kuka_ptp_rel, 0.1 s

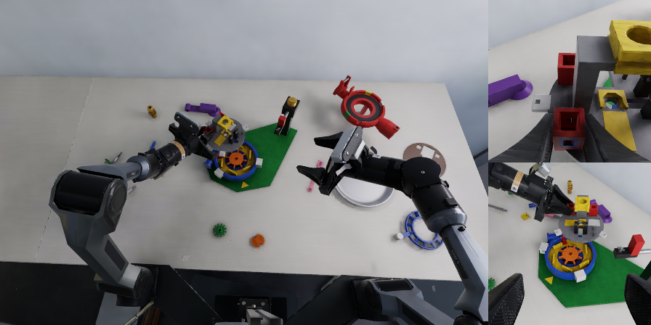R joints 0 71 -47 67 51 -91, 284 -115 278, 42 76 -50, 87 -49 -1, 79. L joints -8 109 -43 41 -35 -20, 429 161 114, 73 -47 -50, -56 -83 -5, 22. Camera -17 24 871, 42 2 -91, 5 -100 0

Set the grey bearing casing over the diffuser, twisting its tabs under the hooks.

R: GRIP(79.5)
L: PTP_REL {A1 0.27, A2 0.83, A3 0.32, A4 2.40, A5 -1.37, A6 -0.28}
L: GRIP(10.4)
